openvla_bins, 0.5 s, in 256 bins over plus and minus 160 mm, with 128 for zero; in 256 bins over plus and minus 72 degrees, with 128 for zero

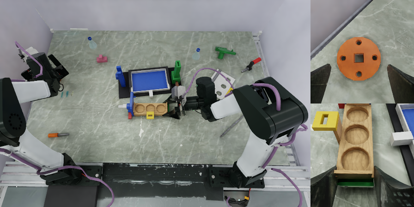R 42 24 746, -97 10 23, 0 -92 39, 52. L -481 -126 778, -59 -38 71, 73 -63 27, 90. Camera 720, 0 -39 -92

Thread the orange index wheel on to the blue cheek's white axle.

128 128 128 128 128 128 32 128 128 128 128 128 128 255
